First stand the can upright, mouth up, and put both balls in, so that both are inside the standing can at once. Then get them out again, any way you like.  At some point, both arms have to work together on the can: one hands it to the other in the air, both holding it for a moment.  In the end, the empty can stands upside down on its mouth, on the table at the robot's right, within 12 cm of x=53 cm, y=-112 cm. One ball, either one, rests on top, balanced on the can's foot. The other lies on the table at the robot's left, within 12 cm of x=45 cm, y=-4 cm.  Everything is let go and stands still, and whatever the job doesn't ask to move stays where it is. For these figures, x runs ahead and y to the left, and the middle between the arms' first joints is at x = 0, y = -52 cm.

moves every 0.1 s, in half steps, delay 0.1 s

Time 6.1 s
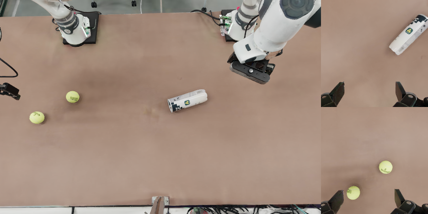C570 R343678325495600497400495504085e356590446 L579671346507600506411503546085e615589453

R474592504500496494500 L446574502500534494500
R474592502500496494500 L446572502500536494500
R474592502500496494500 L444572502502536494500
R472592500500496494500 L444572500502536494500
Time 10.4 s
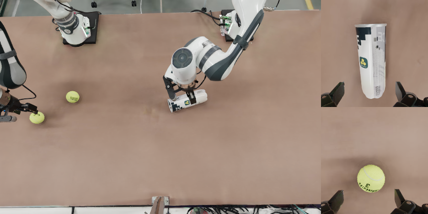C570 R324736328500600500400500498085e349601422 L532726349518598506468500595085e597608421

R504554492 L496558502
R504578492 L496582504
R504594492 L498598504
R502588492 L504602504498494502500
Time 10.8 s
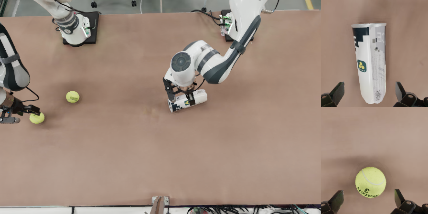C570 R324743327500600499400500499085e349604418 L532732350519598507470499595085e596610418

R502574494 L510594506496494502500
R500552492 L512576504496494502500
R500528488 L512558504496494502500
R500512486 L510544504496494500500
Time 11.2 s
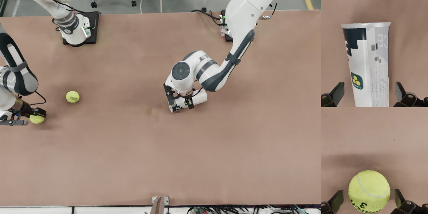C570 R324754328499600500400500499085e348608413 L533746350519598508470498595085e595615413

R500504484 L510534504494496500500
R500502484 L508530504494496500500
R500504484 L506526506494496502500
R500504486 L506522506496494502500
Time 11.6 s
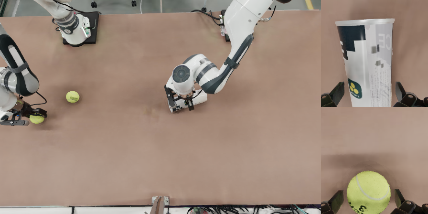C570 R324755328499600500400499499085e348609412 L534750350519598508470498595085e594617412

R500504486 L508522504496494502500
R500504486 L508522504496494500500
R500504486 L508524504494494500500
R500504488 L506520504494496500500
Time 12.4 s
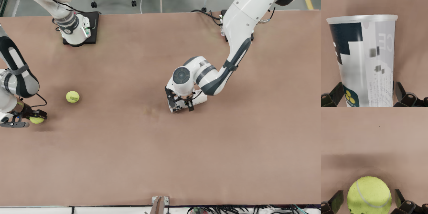C570 R325756326500600499400500498085e347610411 L534755351519598508470498595085e594619411

R500498504 L506504504496494502500
R500498504 L506504504
R502498504 L506500506
R502498504 L504496504
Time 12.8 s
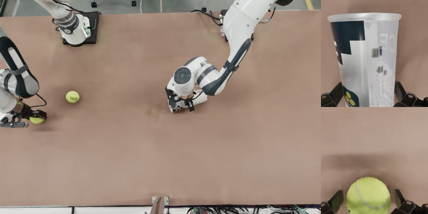C570 R324756326500600499400500498085e347611410 L535756351518598507468499595085e594619410

R502498504 L502492504
R502496504 L502490502
R500496502 L502490500
L502492500
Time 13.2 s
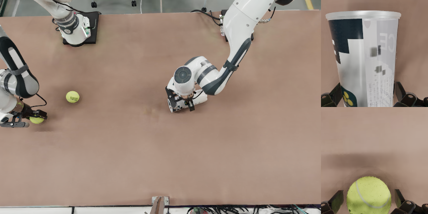C570 R325756326500600500400500498085e347611410 L535756351518598507467499595085e594619411

L502496502
hold
hold
hold
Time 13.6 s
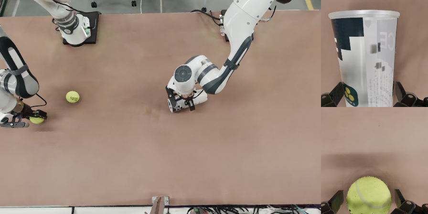C570 R325756326500600500400500498085e347611410 L535755351518598506467500595085e594618412

hold
hold
R500498502500498500460 L498502500500500500460
R500498502500498500460 L498502498500500500460
R500498502500498500460 L498502500500500500460
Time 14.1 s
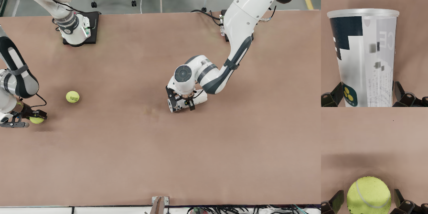C570 R325756326500600500400500498076e347610410 L535755351518598506468500595079e594618412

R500498502500500500460 L498502498500500500460
R500500502500500500460 L498502498500500500460
R500498502500500500460 L500502498500500500460
hold
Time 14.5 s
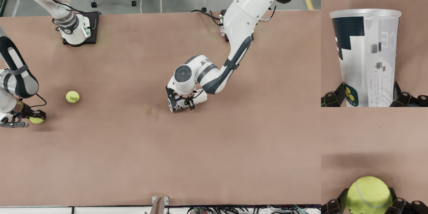C570 R325756326500600500400500498068e347610411 L535755351518598506468500595076e594618412

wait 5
R500494502 L496494498
R500486502 L492488498
R500464502 L482468498
R500444502 L474448498
R502424502 L460432498502502504490
R504410504 L450422502504502510490
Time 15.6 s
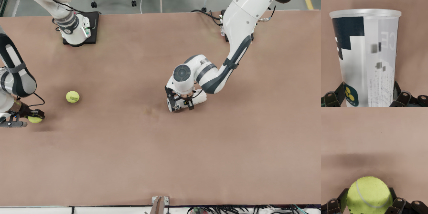C570 R325753326500600500400500498068e347609412 L534754351518598505468501595076e593618412

R518412510 L436430504508504520490
R530420516 L428444506510508528490
R552436524 L424460505512512536490
R570450530 L420472501514514542490
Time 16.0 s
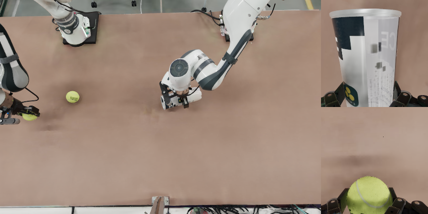C570 R327738326502600500400502497068e349602420 L524744350510599506470498595076e594615414

R582458533 L418478497512514544490
R586462535502504506490 L414482495512514546490
R584460535502504506490 L410486497510514546490
R578458535500504508490 L404486497510514548490
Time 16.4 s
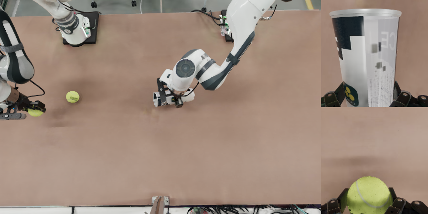C570 R340731330503600500400503496068e353598427 L513741350492599509477489597076e597616412

R576456533500504508490 L402486495510514548490
R574456532500504508490 L402484493510514550490
R574456532500504508490 L400480489508512550490
R574456530500504508490 L400478487506512550490
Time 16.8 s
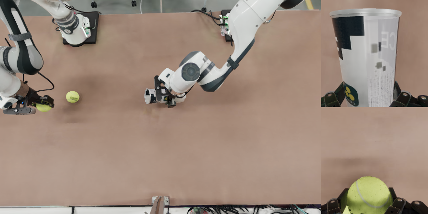C570 R353725334503600501400503496068e357594434 L501739351473595513487483598076e600619408

R574456530498504508490 L400476485506510550490
R574456528498504508490 L400474485506510552490
R574456528498504508490 L398474485504510552490
R572456528498504508490 L400472483504510554490
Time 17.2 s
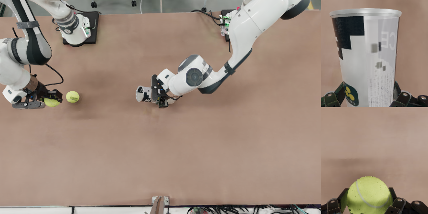C570 R366719338503600501400503495068e359592441 L488738351455588516496481598076e602625402

R572456526498504508490 L400470481502508554490
R572456524498506508490 L400468479502508554490
R572456524498506508490 L400466477502506554490
R574456524496506508490 L400464475502506554490
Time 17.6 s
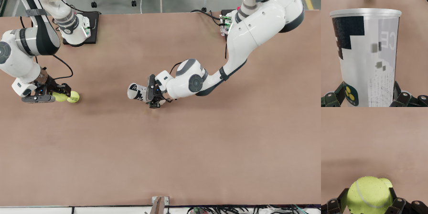C570 R379712342503600502400503495068e361590447 L476736351439577518506482598076e605635396

R574456522496504506490 L402462473500504556490
R574456522496504506490 L402460471500502556490
R574456520498506506490 L406460471500502556490
R576456521498506506490 L408460469500500556490
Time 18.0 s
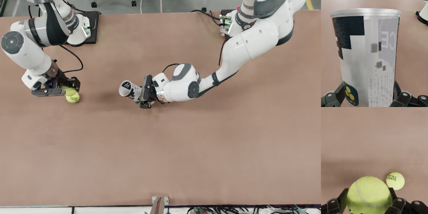C570 R389707346502600502400502494068e363589452 L464734352427565520514485598076e605646392

R580454517498506504490 L408458465498498558490
R582450513496506504490 L410458461498496558490
R584450509496506504490 L412460459498496556490
R584450509496508502490 L414462457498494554490
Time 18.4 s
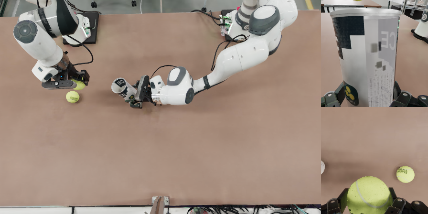C570 R401701351501600502400501494068e364589456 L451732352415547523521491597076e604662389

R562462500498508502490 L436470458498492542490
R556464500498508502490 L448480458500492536490
R550468498498506502490 L462488458498494530490e464552516
R548470496498506500490 L472486458498494526490e468534514
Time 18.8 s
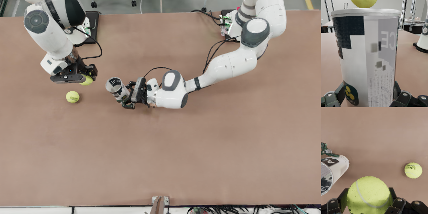C570 R412695355500600501400500494068e365589458 L439730352407529522522497597076e598677390

R544474494498506500490 L482494460500494520490
R538476494498508500490 L488498464500494516490
R532480492498508500490 L494502466502494514490
R524484490498508500490 L498500468502494514490e486508506
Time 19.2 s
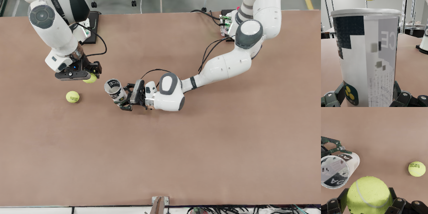C570 R417693356500600501400500494068e365589458 L436733351406525522522499597076e594681392

R518486488498508500490 L502498468502494512490e488502504
R514488488498508500490 L502498470500496510490
R512490488498508500490 L504498470500496506490
R512490488498508500490 L504498470500496506490
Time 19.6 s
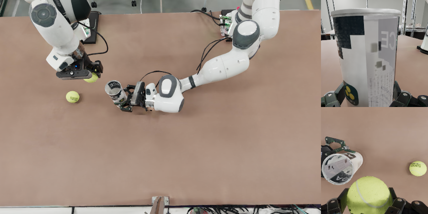C570 R418692356500600501400500494068e366589459 L435735351405522522522499598076e592682393

R512490488498508500490 L506502472500496506490
R510492488 L506506472500496506490e488488504
R506496490 L506506472500494506490e488488502
R502500492 L506506474498494504490
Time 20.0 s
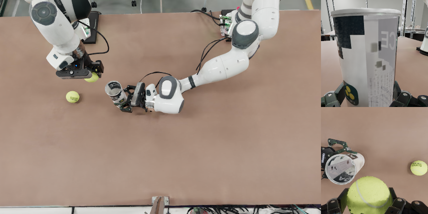C570 R420691356501600500400501497068e366589459 L435735350404519522522498597076e591682393

R498504492 L506506474496494500490
R496506494 L506506474496496500490
R496508494 L506506474496494500514
R498506494 L506506474496494500510
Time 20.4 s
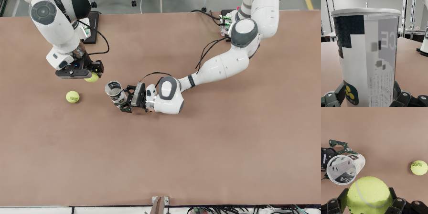C570 R420690355501600500400501498068e366589458 L435735350404519522522498597076e590681394

R500504494 L506506476496494500510
R500502496 L506502478498496500506
L502488488
L498480496
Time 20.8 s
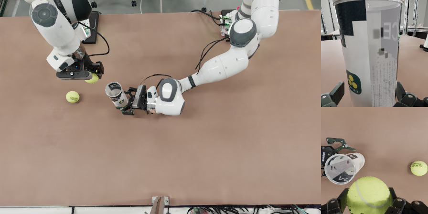C570 R420691355500600500400500497068e366589457 L436738347404520520520500598085e590681394

L496482504
L496486506
L498490506
L500494506
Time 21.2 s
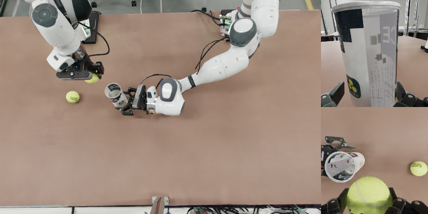C570 R420691355500600500400500497068e366589457 L436737346404520519520500598085e590680394

L502498504
L502500504
L504500504
L504500504
L504500502
L504500502
L504502502
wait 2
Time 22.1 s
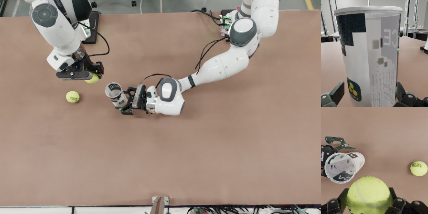C570 R420691355500600500400500497068e366589457 L436736347404519520520500598085e590680394

hold
R506502498
R514504496
R532512488
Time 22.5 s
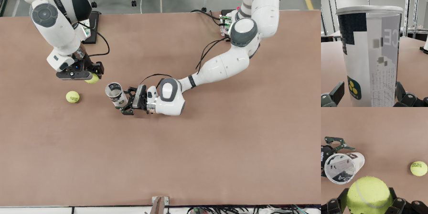C570 R420691355500600500400500497068e366589457 L436736347404519520520500598085e590680394

R552520480
R574530471
R586538463
R572536464
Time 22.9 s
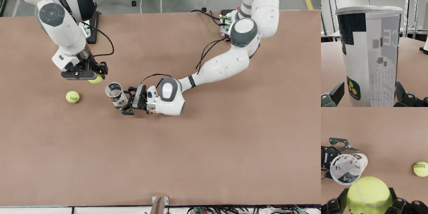C570 R425692354499600499400499498068e367589455 L436736347404519520520499598085e590680394

R566540464
R556540466
R552538470
R542530476
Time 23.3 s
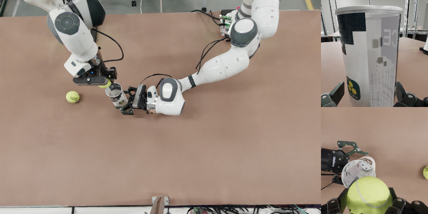C570 R432696351499600499400499498068e370591448 L436736347404519520520499598085e590680394

R534530480
R526528484
R522528486
R522528486
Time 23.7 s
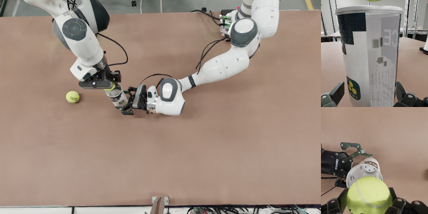C570 R436700349499600500400499498068e372592443 L436736347404519520520499598085e590680394

R522528488
R520530488
R518530490
R516526490
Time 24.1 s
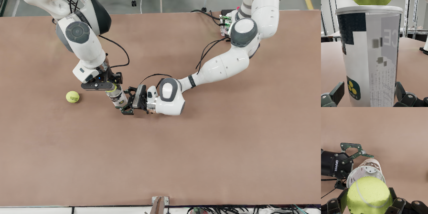C570 R438703349499600500400499498068e372593441 L436736347404519520520499598085e590680394

R514520490
R512516492
R512512492
R512510492
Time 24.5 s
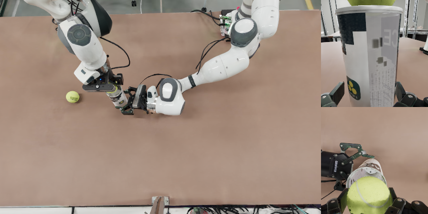C570 R438704349499600500400499497068e373594440 L436736347404519520520499598085e590680394

R512510492
R510510494
R508508494
R504504494
R500500496
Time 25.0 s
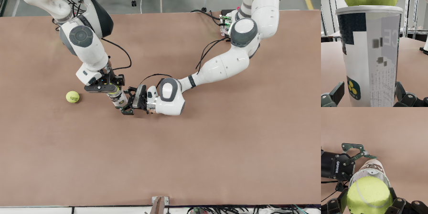C570 R439706348500600500400500497068e373594439 L436736347404519520520499598085e590680394

R498498498
R496498500
R496498502
R496498502
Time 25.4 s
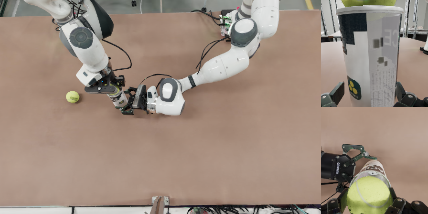C570 R440706347500600500400500498068e373594438 L436736347404519520520499598085e590680394

R498498504
R498498504
R498498504
R496498504
R496498502
R496498502500500502518
R496498502500500502518
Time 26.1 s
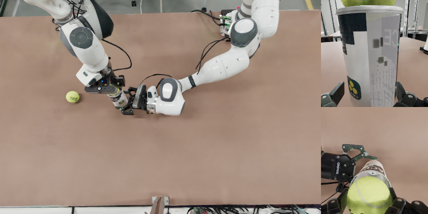C570 R440706347500600500400500497068e373594438 L436736347404519520520500598085e590680394

R496498504500500500518
R498498504502500500512
R498498504
R498498504
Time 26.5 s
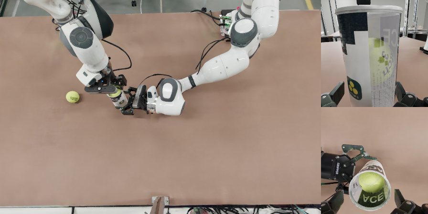C570 R440706347500600500400500497085e373594438 L436736347404519520520500598085e590680394

R498498504
R498498504
R498498504
hold
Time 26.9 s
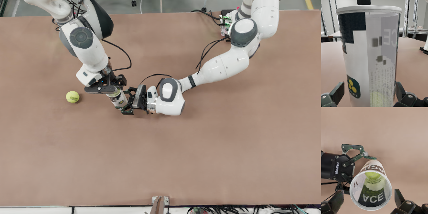C570 R439706347500600500400500497085e373594438 L436736347404519520520500598085e590680394

hold
R498492502
R496486502
R484474504
